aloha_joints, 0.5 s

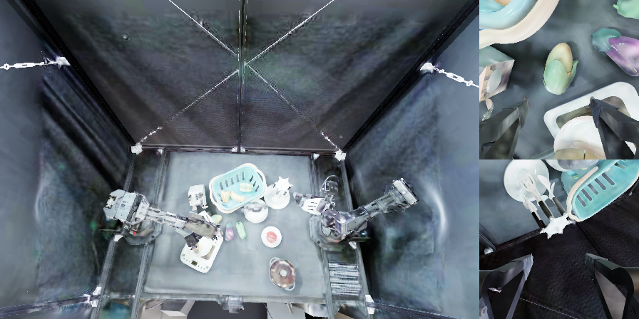R joints 27 -45 39 -51 91 124, 90 -266 289, 68 39 -63, -5 87 48, 63. L joints -10 9 16 15 75 127, -7 119 101, 29 12 -95, -77 -56 -30, 63. Camera -215 2 1232, 44 0 -90, 3 -100 2
[-0.180, 0.152, 0.286, 0.262, 1.314, 2.219, 1.00, 0.464, -0.782, 0.677, -0.895, 1.589, 2.165, 1.00]

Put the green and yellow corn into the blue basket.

[-0.110, 0.278, 0.364, 0.304, 1.122, 2.215, 1.00, 0.463, -0.777, 0.669, -0.904, 1.592, 2.152, 1.00]
